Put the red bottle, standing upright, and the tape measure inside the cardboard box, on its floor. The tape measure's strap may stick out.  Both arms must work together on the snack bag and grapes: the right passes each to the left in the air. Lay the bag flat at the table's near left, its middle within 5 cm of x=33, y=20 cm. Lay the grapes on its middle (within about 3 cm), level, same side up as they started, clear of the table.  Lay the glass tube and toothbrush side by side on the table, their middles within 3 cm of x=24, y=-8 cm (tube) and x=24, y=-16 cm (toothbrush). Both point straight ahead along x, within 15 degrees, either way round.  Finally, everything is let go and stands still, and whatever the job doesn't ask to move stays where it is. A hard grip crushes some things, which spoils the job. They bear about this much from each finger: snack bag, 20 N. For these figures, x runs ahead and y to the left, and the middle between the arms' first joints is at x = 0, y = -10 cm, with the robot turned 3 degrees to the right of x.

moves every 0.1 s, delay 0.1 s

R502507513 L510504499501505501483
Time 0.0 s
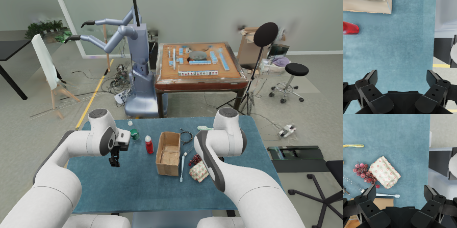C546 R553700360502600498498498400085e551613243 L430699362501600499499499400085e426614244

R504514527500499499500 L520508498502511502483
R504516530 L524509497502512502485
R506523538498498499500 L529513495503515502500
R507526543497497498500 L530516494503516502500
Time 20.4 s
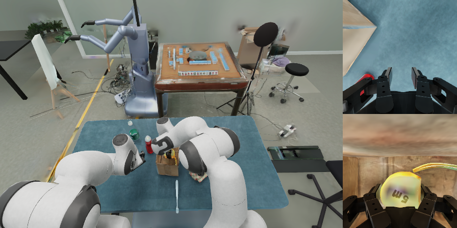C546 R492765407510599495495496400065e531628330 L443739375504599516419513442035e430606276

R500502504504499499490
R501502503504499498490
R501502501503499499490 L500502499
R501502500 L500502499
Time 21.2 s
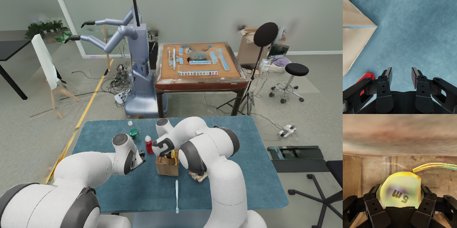C546 R492766408510599499495500400065e531628330 L443738375504599517419513442035e430606275

R500498499 L500502499
R500498500 L500502500
R500498500
R500498500
R500498500
R500498500500500500514 L500501501500500500525
R500498500500500500513 L500501501501500500525
R500498500500500500513 L500501501501500500523
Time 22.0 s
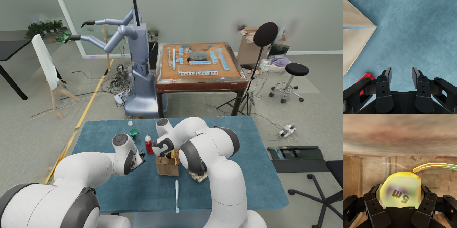C546 R492766408510599499495500400065e531628330 L443738375504599517419513442037e430606275

R500498500500500500510 L500501501501500500512
R501484499
R501470499
R501463497
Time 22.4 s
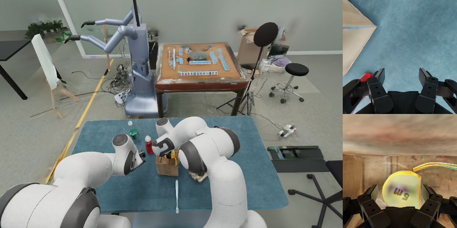C546 R492764409510599500495501400078e531627329 L443739375503598517419513442060e430606275

R502454495
R501451493
R501450491
R501462491497500501500
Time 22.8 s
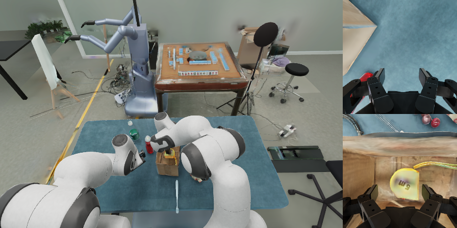C546 R492751410512599503495503400078e533622324 L443738375503598518419513442060e430606275

R500463490496500502500 L501498502499496499500
R500463490495500503500 L502494505498492499500
R499459490495500503500 L503491508497489499500
R498466491495500503500 L502491508497491500500
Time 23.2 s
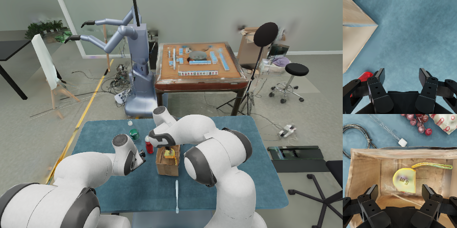C546 R492740410513599504495504400078e535618318 L443738375503598518421513440060e430606275

R501463490495498503500 L502488511496489500500
R503462488495495504500 L502486512496487499500
R506458486494493504500 L502484513496484499500
R504468487495495505500 L501487511496488499500
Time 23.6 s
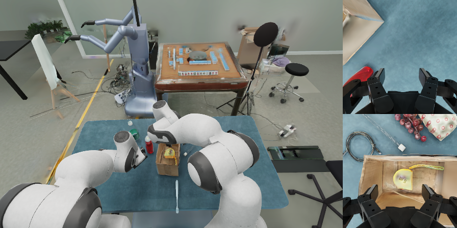C546 R494727409514599504496504400078e537614311 L444736377502599516430513429060e432606275

R513480480495490505500 L502486512496487499500
R521492472495485506500 L502484512495485499500
R526500467494483506500 L502484513495485499500
R531502463495482506500 L503483514495484500500
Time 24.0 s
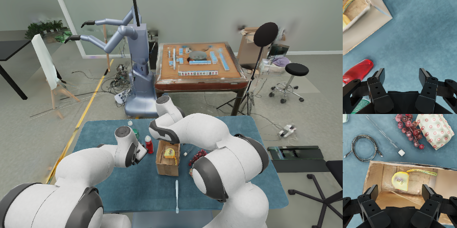C546 R498720407512599504504503400078e540611306 L444733380501599514440512421060e432606275

R533502462496481507500 L503482515495482499500
R529501465497482507500 L503484514495483499500
R531501464497481507500 L504484515494483499500
R532500464498480507500 L503483515494482499500
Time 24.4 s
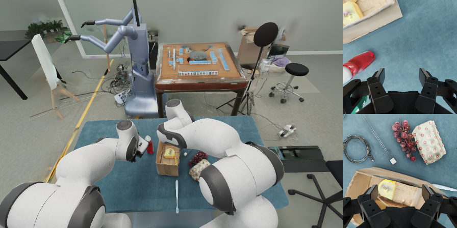C546 R510720398510599501524499403078e544608296 L445728383499599511457510410060e433606276

R529500467498482507500 L504484515494484499500
R530503466498482508500 L505484517495484499500
R530506466498481508500 L505484518495483499500
R530508467499481508500 L505485518495483499500
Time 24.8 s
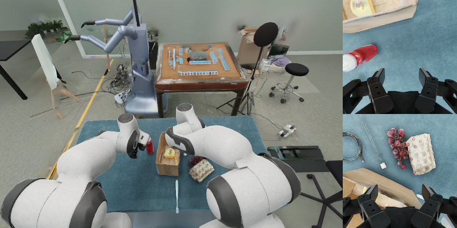C546 R519720391508600501540498408078e547606288 L445725386499600508471507405060e434606278

R527517469499484507500 L508488524494484499500
R524526471499487507500 L511490531494485498500
R522533473499488506500 L514492537494485498500
R514528479499492506500 L512495531495489498500
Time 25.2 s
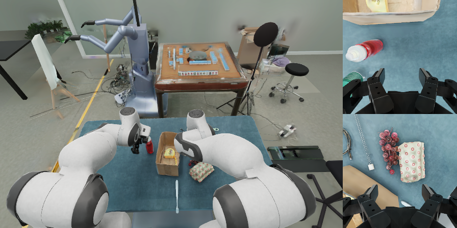C546 R531725383505600500556498417078e550606280 L447721393498600505490505401060e433606284

R511532484500495505500 L514500535495492498500
R508535488500497505500 L516503537496494499500
R507538490500497505500 L517504539496494499500
R506538492499498504500 L516503536496495499500
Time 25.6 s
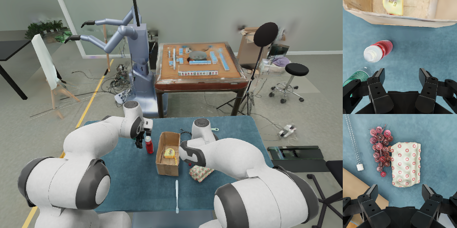C546 R536734378504600501561499420078e551606281 L450722403499600503500503400060e431607295

R506537495498499504500 L514503532496497499500
R504533499498499504500 L512503527497499499500
R504529501498500504500 L510501522
R503526501498500503500 L509499518
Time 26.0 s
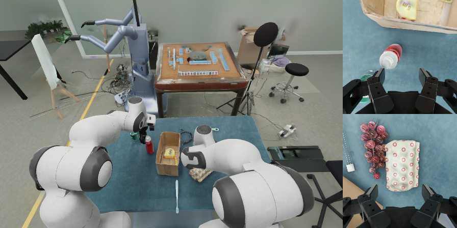C546 R537742375503600501562499421078e551606285 L453724411500600502503502400060e430610305

R503522501499500503500 L508498514
R503520501499500503500 L508497512
R503518501499500503500 L508496510
R503518501499500503500 L508496510
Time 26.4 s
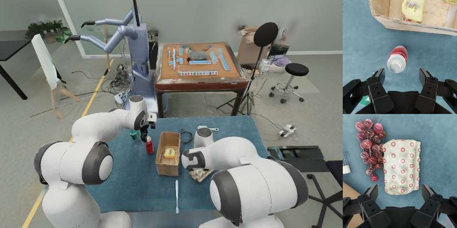C546 R538746375503600501561499421078e550606289 L454726416500600502503502400060e429611310

R503518501498500503500 L507496510
R503516501498500503500 L506496509
R503513501498500503500 L505496506
R502511502499500503500 L504495504
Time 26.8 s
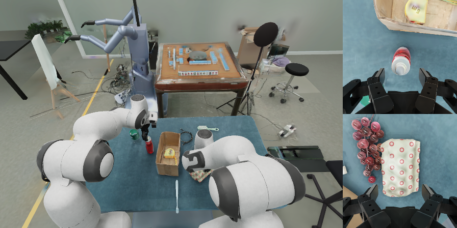C546 R539749374502600501561499421078e550607291 L455726418500600502503502400060e429612312

R501509503 L504495502
R501508503 L503494502
R501508502 L503494501
R501508502 L503494502
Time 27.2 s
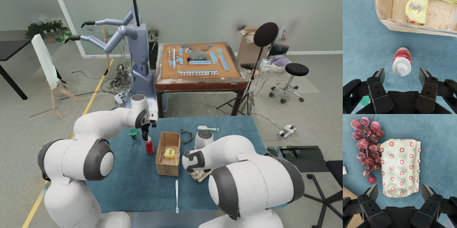C546 R539750375502600501561500421078e550607292 L455726418500600501503501400060e428612313

R501506502 L502496502
R500503502
R499500503
R499498503 L498502500
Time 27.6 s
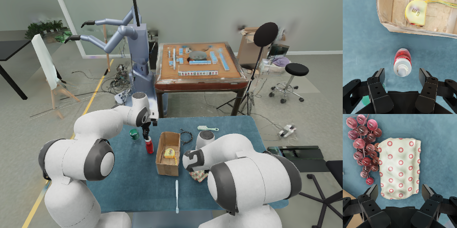C546 R539752374500600500561500421078e550607294 L456724419500600500503500400060e429613313

R499497503 L498501499
R499498502 L499500499
hold
hold
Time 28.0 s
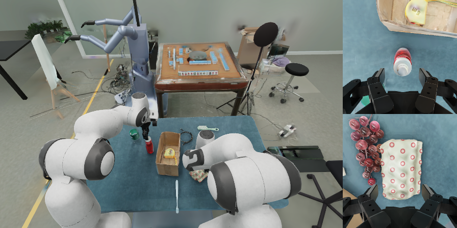C546 R539752375500600501561501421078e550607294 L456725419500600500503500400060e429613314

hold
hold
hold
hold
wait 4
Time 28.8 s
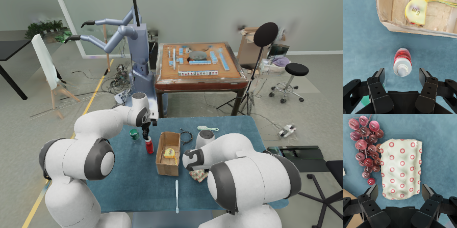C546 R539752375500600500561500421078e550607294 L456725419500600500503500400060e429613314

hold
R500512501500500500507 L499510499
R501523501500500500507 L499519499
R501525502500500500507 L499522499
R501529504 L499526498
R501527505 L500527499
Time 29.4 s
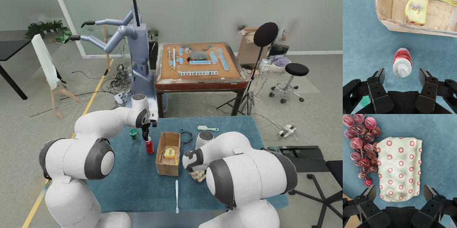C546 R539756374500600499561499421085e549608298 L455727418500600500503500400060e429613314

R501524506 L501525500
R501520507 L501522500
R501517506 L501519501
R501514506 L501517501
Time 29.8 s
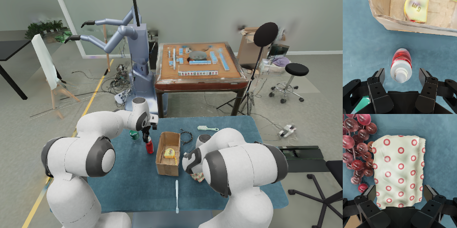C546 R540762374500600498561498421085e548610305 L455733418500600500502500400060e428614316

R501512506 L501515501
R501511505 L501515501
R501511505 L501515500
R501510504 L501514500
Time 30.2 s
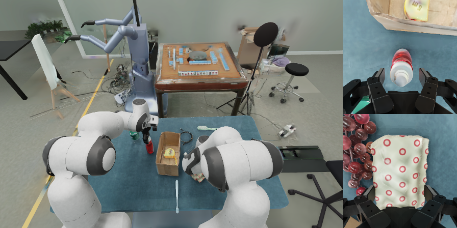C546 R540766375500600498561498421085e547612309 L455735418500600500502500400060e428615318

R501508503 L501512500
R500505504 L501510501
R500502504 L501508501
R500501505 L501507501
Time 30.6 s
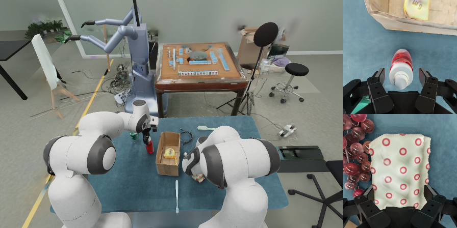C546 R540768375500600498561498421085e547613311 L455737418500600500502500400060e428615318

R500501505 L501507500
R500501503 L501505500
L501503500
hold
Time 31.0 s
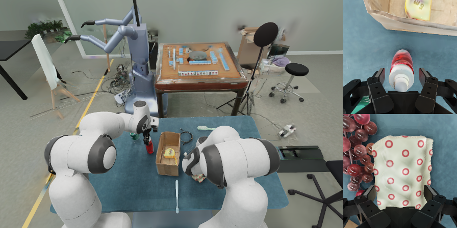C546 R540768376500600499561500421085e547613311 L455739418500600500503500400060e428616319

hold
L500498501
L499498500
hold
hold
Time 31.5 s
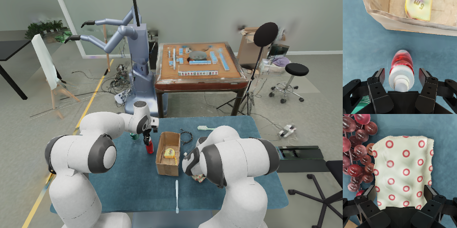C546 R540768376500600500561500421085e547613312 L455739418500600500503500400060e428616320

hold
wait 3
R501500499500500500488 L500498500500500500460
R501499499500500500488 L500498500500500500460
R500499499500500500488 L500498500500500500460
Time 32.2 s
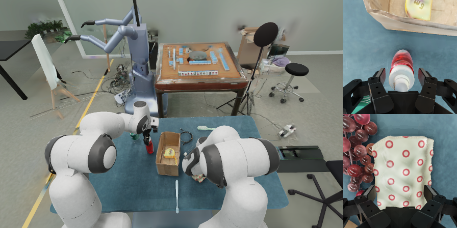C546 R540768376500600500561500421079e547613312 L455739418500600500503500400051e428616320

R500500499 L500498500500500500460
R509500492500497500500 L500499500500500500460
R519500486500493500500 L500499500500500500460
R531500478500490500500 L500484500500500500460
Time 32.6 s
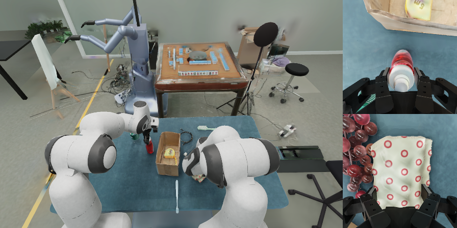C546 R540768376500600500563500422073e548613311 L455739418500600500503500400041e428616319

R541499471500488500500 L500469500
R539497470500489500500 L500460500
R537495470500489500500 L501450499
R534495470500490500500 L503446497
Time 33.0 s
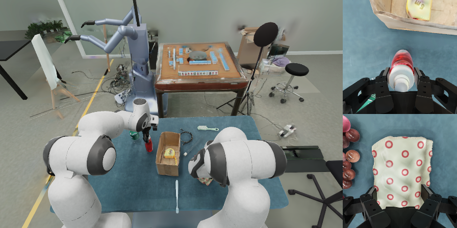C546 R551769371500600500571500430073e551612310 L454733419499600501503501400041e428614317

R533494471500489500500 L505445495
R524494477500492500500 L506458495498501497490
R525494478500492500500 L506459495498502497490
R527494478500491500500 L506459496498502497490
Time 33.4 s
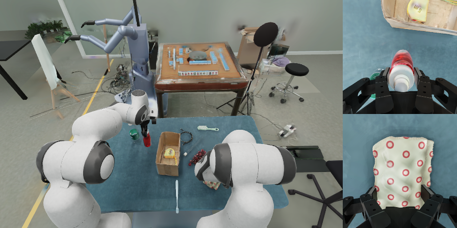C546 R560769364500600500578500438073e554611307 L454718419497600502505502400041e429611310

R531495476500490499500 L506454497498502496490
R527495479500493499500 L507462497498502496490
R528495478500492499500 L508459496498503496490
R528494477500490500500 L508457494498503496490
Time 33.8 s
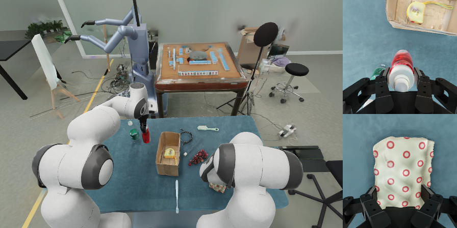C546 R569769360500600500583500445073e557610305 L454707419496600501505502400041e430610306

R532494475500489500500 L509453493498503496490
R526494479500492500500 L509461494498503496490
R527494478500492500500 L517466486498504496490
R528495477500491500500 L525471478498505496490
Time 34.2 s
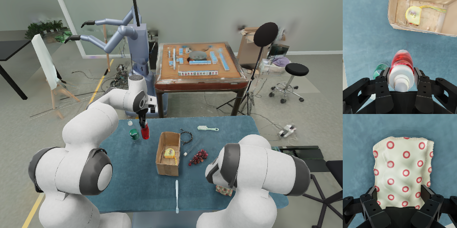C546 R577769354500600499588500453073e559610303 L454695418496600501506502400041e431609302

R531495474501489500500 L532473470498506496490
R524495479501492500500 L527479475498505496490
R524495478501492500500 L529486471498505496490
R524494478500491500500 L530493467498505496490
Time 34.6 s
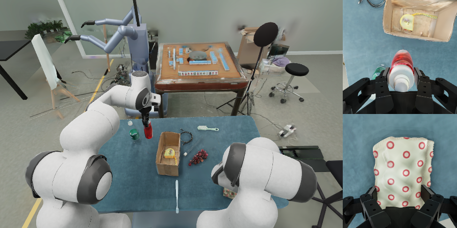C546 R586769349500600500593500462073e562610301 L461688413497600501502501400041e432608297

R528494476500489500500 L534498461498505497490
R523494480500492500500 L528501465498504497490
R524494478500491500500 L529500462498504497490
R524495477500490500500 L530500461498503497490
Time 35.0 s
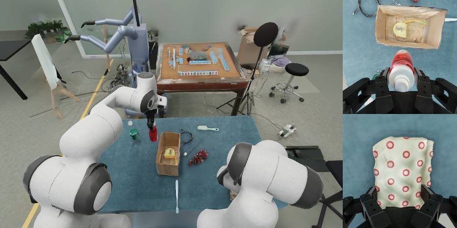C546 R594769344500600500596500471073e564610299 L470686406497600501497501400041e434607292

R527495474500488500500 L533499458499503497490
R522495478500491500500 L528499464499502498490
R524495477500490500500 L527508464499502498490
R525495476500489500500 L526517465499502498490
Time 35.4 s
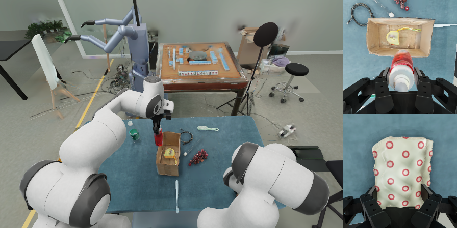C546 R602769338500600500598500481073e566609298 L478686397497600501494501400041e435606287

R528495473500487500500 L528525465498502497490
R531495472500487500500 L522536473499501497490
R533495472500486501500 L515544481499500497490
R533496474500486501500 L508549488500499497490
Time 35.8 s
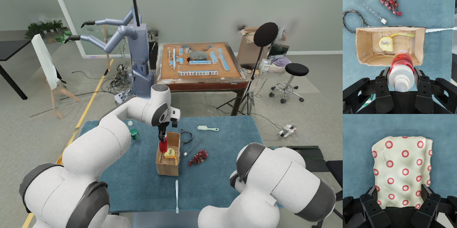C546 R609769332500600500600499492073e569609296 L485691390497600500491500400041e436606284

R529496480500488501500 L505551493499499497490
R525497484500489501500 L505553495499499497490
R521498489500491501500 L507552497499499497490
R515499494499494502500 L508553499499499497490
